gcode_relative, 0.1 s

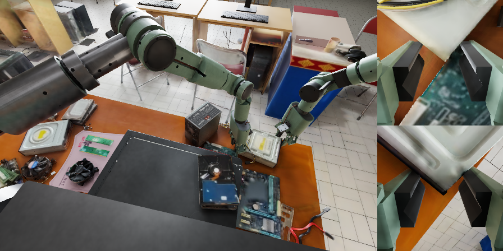R 631 -312 34, 0 -1 -100, 88 48 0, 31. L 545 -112 43, 6 -13 -99, -90 -43 0, 32. Base. Head 12 52. Camera 103 12 718, 60 12 -79, 21 -98 1

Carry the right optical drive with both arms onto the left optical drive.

T1 G91 G1 X-0.5 Y-0.5 Z2.9 A-0.1 B0.0 C0.2 S24.5
T2 G91 G1 X-1.5 Y0.7 Z3.3 A0.1 B0.1 C0.0 S24.4
